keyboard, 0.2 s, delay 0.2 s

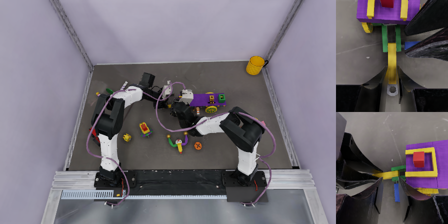R 3 875 536, -20 33 92, 94 32 9, 26. L -44 914 559, 77 64 7, 10 0 -100, 13. Camera 954, -4 87 49, 100 4 0

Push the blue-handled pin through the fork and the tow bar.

R> d1 f4 s1 i1 L> x13
